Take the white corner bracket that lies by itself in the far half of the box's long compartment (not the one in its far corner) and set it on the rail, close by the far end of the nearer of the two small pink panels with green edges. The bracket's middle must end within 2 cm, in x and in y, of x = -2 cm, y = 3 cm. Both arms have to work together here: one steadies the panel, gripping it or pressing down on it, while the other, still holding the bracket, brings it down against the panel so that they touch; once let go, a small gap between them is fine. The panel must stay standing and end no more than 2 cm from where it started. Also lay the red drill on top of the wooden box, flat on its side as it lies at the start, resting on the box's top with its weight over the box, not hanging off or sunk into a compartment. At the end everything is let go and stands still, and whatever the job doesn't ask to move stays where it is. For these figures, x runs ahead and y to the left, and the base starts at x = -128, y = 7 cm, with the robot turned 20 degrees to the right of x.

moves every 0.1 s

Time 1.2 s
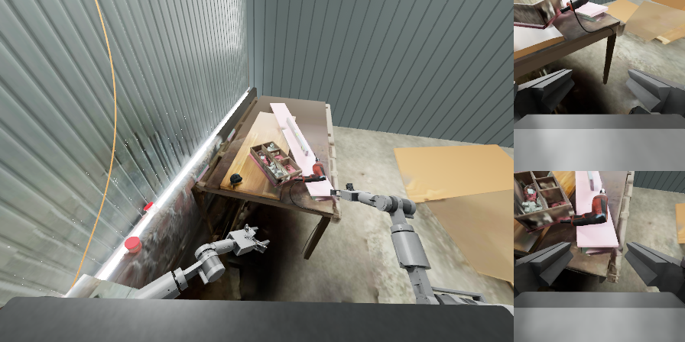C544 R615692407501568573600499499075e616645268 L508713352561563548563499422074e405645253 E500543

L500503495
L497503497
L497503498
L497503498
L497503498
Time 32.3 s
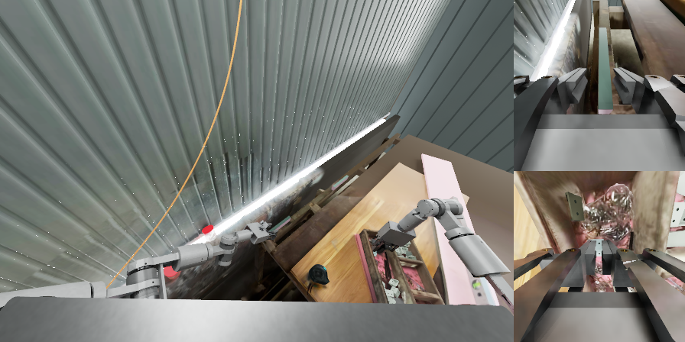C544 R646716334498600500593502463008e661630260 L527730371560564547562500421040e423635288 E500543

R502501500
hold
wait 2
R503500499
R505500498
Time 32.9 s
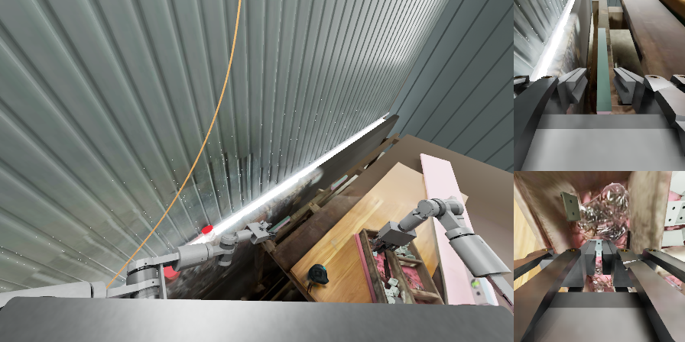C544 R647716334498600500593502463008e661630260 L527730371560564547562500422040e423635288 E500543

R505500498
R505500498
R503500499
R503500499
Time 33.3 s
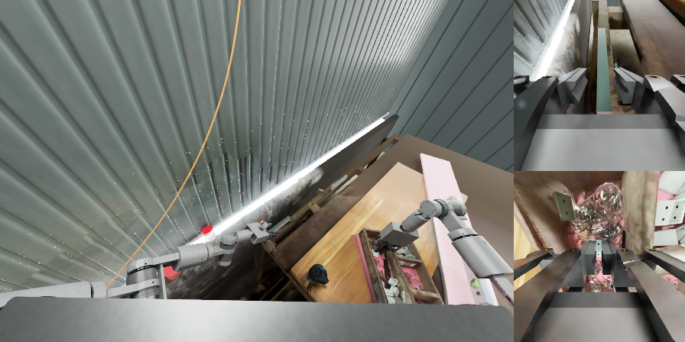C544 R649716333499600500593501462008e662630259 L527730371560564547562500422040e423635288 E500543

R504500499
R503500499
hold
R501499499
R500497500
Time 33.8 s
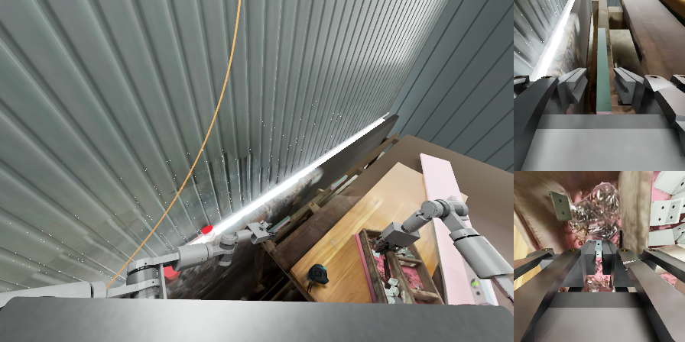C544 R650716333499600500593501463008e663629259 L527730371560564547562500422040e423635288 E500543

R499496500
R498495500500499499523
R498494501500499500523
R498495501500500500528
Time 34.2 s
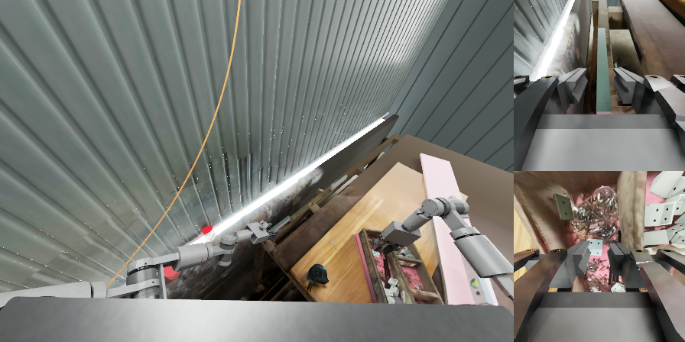C544 R650714333500600500593500463030e663629259 L527730371560564547562500422040e423635288 E500543

R499497500500501500516
R499499500500500500509
hold
hold
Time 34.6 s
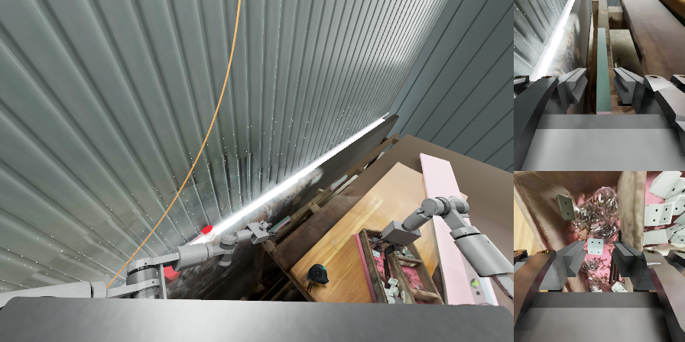C544 R649713333500600500593500463041e663629259 L527730371560564547562500422040e423635288 E500543

hold
R499503500500503500500
R498506500500505501500
R498506499500504501500
R498505499500504500500
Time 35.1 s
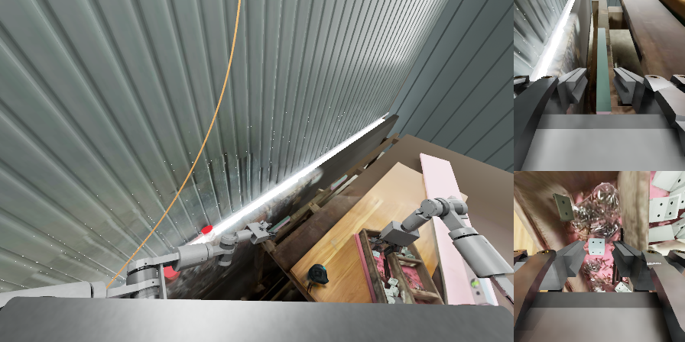C544 R649715333499600500591501458041e662630259 L527730371560564547562500422040e423635288 E500543

R498505499500504500500
R498505499
R498504499500503500500
R499502500
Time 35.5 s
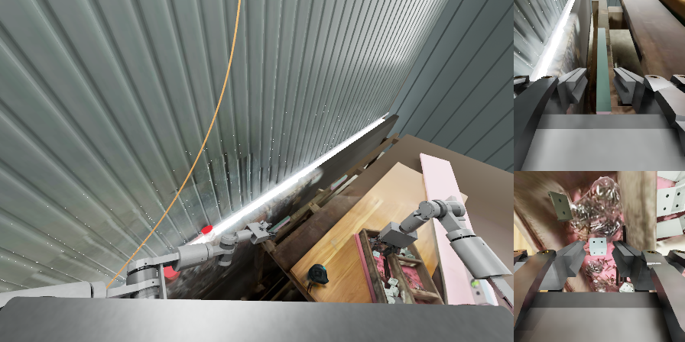C544 R648716333499600500589501454041e661631259 L527730371560564547562500422040e423635288 E500543

R500503500
R500504500
R500504500
R500503500
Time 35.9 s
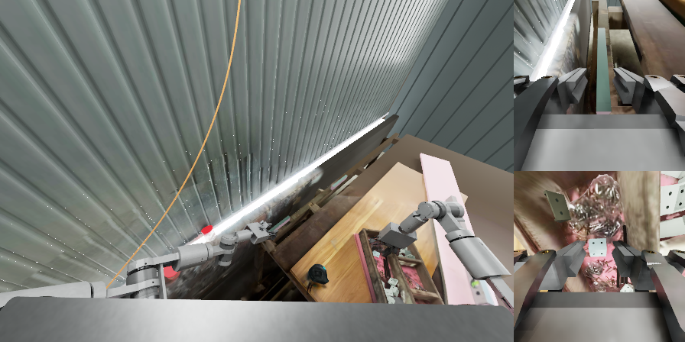C544 R648718333499600500588501453041e660631259 L527730371560564547562500422040e423635288 E500543

R500503500
R500504500
R500504500
R500504500
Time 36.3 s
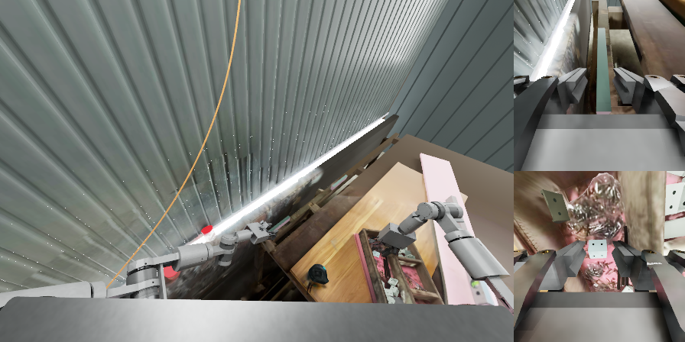C544 R648719333499600500588501453041e660631259 L527730371560564547562500422040e423635288 E500543

R500504500
R500503500
hold
hold
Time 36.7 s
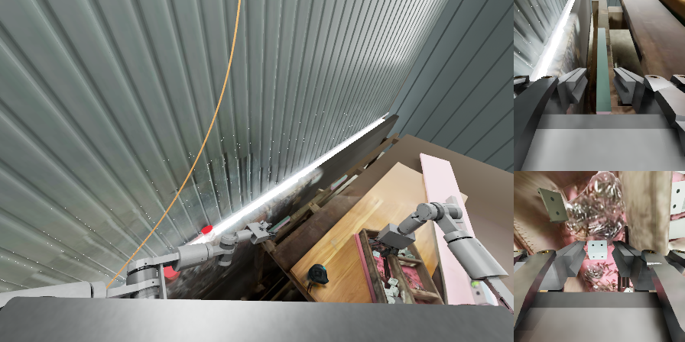C544 R648720333499600500588501453041e659632259 L527730371560564547562500422040e423635288 E500543

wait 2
R499501500500500500494
R498502499500500500494
R499501499500500500482
R500501500500500500482
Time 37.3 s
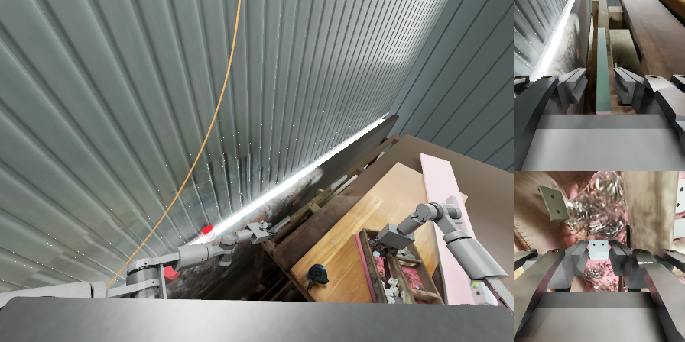C544 R648720333499600500588501453028e659632259 L527730371560564547562500422040e423635288 E500543

R500501500500500500482
R500500500500500500483
R500500500500500500491
R500501500500500500491
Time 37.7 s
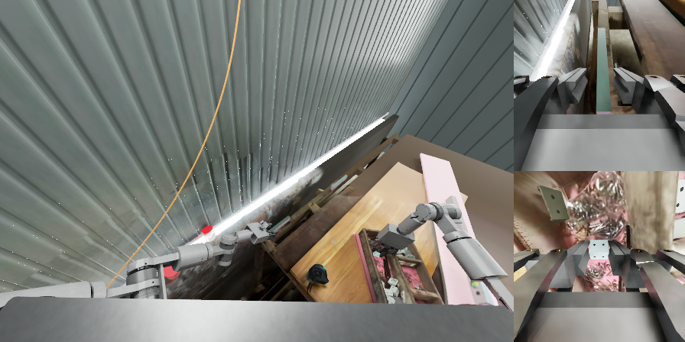C544 R648720333499600500588501453027e659632259 L527730371560564547562500422040e423635288 E500543

R500501500500500500491
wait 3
R500494500 L501502500
R500488500 L503503500
R500487499 L505503500
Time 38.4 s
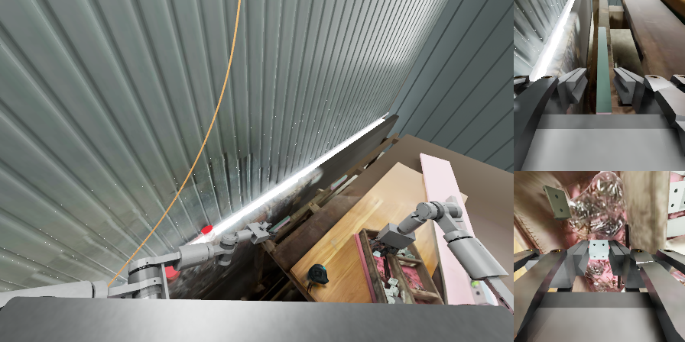C544 R647719333500600500589500454027e660632259 L527731372560564547563499422040e424635289 E500543

R500487500 L505503501
R501490500 L503504501
R500489500 L501501501
R499487500
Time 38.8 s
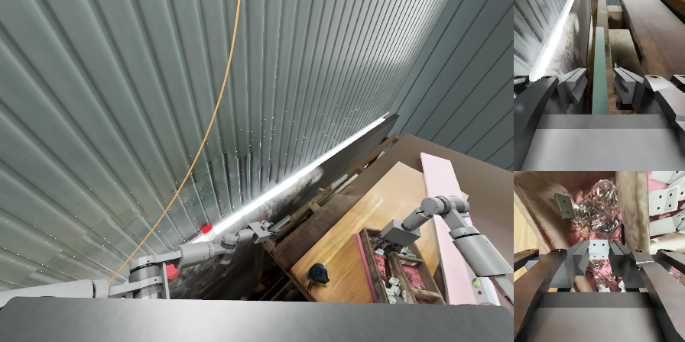C544 R647711332500600500589500454027e662630259 L530729372561564547562499422040e425634290 E500543

R499486501
R499487501500501500490
R500487501
R499486501
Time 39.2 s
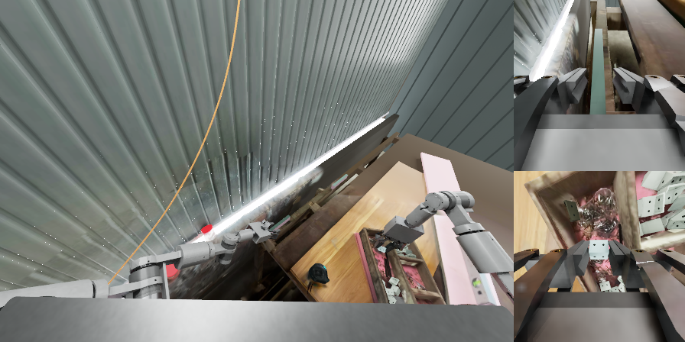C544 R647705333500600500588500453027e663629261 L530729371561564547562499422040e425634290 E500543

R499489501
R497490502500502500490
R495490503
R494491504500502500490 Le499497505
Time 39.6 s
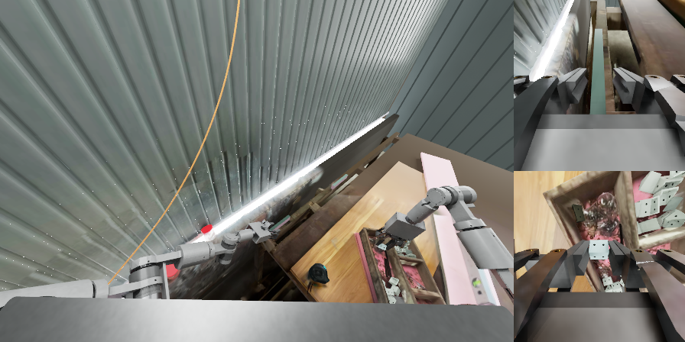C544 R645700334500600500587500451027e663629263 L530729371561564547562499422040e425634290 E500543

R494492504 Le499497506
R495493504500501500490
R496494503500502500490
R497494502
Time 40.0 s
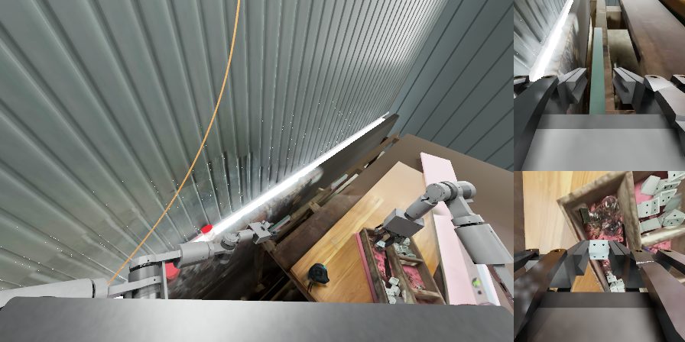C544 R643697335499600500586500449027e662629266 L530730371561564547562499422040e424634290 E500543

R497495502
R497496502500501500490
R497496502
R498497502
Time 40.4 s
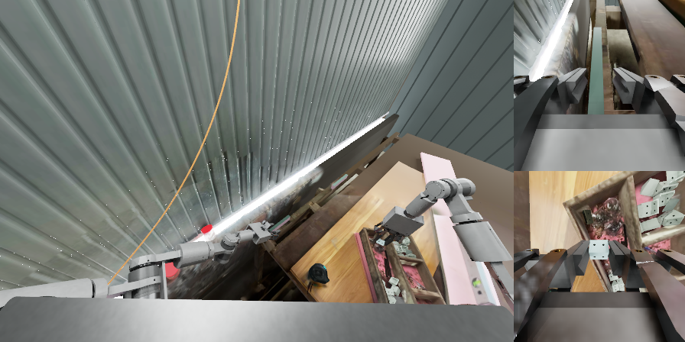C544 R642695336499600500586500448027e661629268 L530730371561564547562499421040e424634290 E500543

R498498502501501500490 Le499497506
R498498501 Le499497506
R498498501500501500490
R498498502
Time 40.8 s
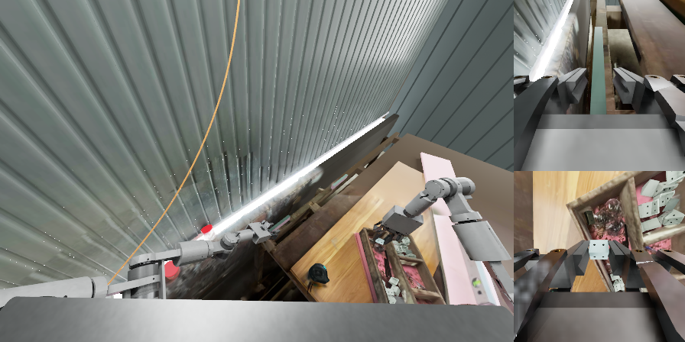C544 R641694337499600501585501447027e661629268 L529730371561564547562499421040e424633292 E500543

R497498502
R497498501500501500490
R498498501
R498498502500501500490
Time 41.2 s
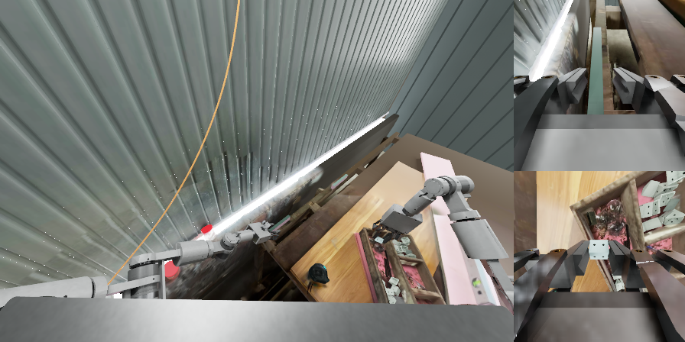C544 R640693338499600501584501446027e660629270 L530730371561564547562499421040e424633292 E500543

R498498502
R498498501 Le500496506
R498498501500501500490 Le499496507
R498498502
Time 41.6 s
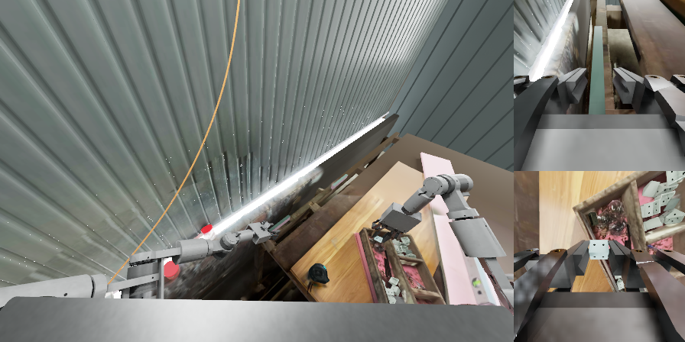C544 R640692339499600501584501445027e660629271 L529730371561564547562499422040e423633293 E500543

R498498501
hold
hold
hold
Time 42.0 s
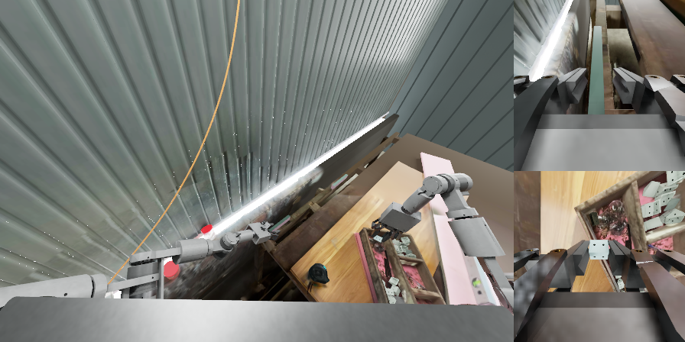C544 R639691339499600501584501445027e659630271 L530730371561564547562499421040e423633293 E500543

hold
hold
hold
R497502503500502501490e497501502
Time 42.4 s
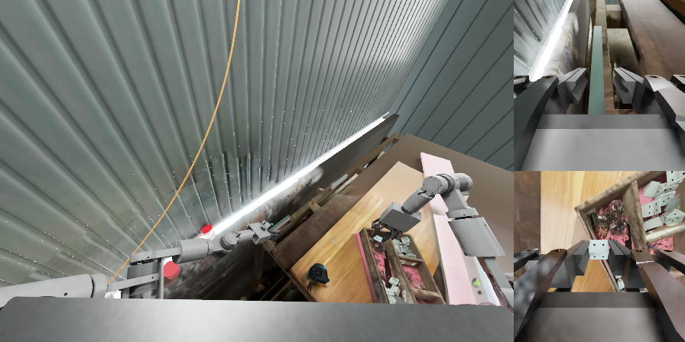C544 R639692339499600500583501444027e659630272 L530730371561564547562499421040e423633294 E500543

R488508510500503502490e492504507
R476516519500504504490e485506514
R464522527500505506490e478507521
R453526534499506507490e471508527
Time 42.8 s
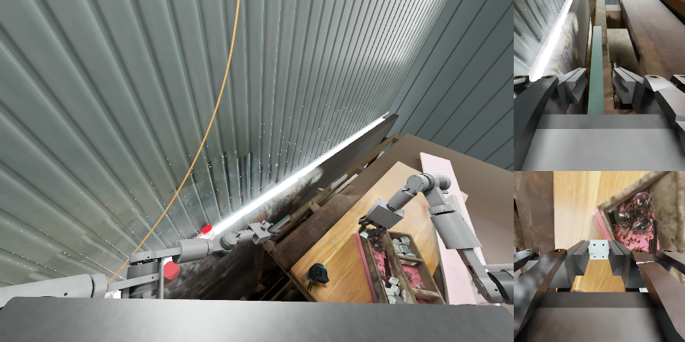C544 R627699348492600500578506438027e651632279 L530730371561564547562499421040e423633294 E500543

R443529539499507507490e465506532
R436530541499508506490e460504535
R432528542500507505490e456501537
R430525542500506504490e454496538
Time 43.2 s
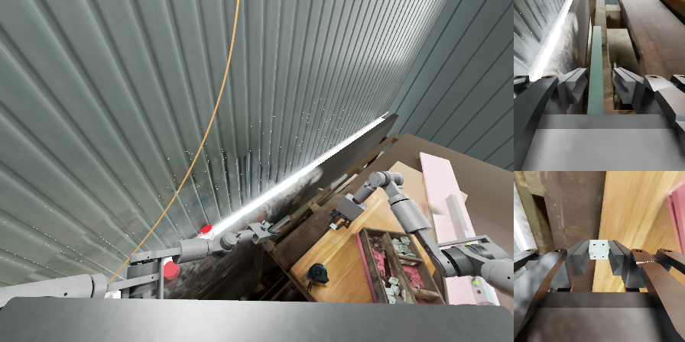C544 R604711364485599500571511430027e637633292 L529730371560564547562499421040e423633294 E500543

R431523539500505502490e453491539
R434518538501504500490e452487538
R440513536502504499490e453484535
R449509534503503497490e457481531
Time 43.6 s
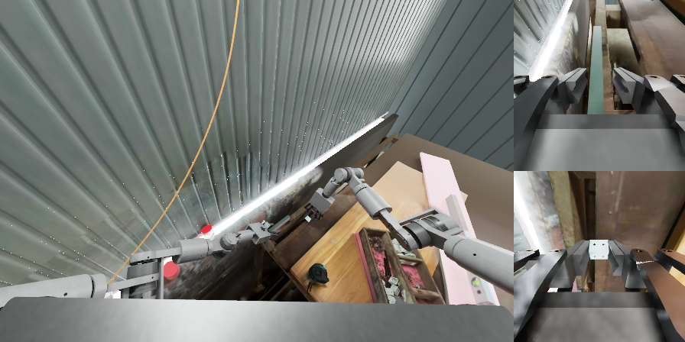C544 R576720381484599502565512425027e617628308 L529730371560564547562499421040e423633294 E500543

R458506531504503496490e461480527
R467502527504502496490e466481521
R476499522504501497490e472483516
R484498517503501497490e481488511
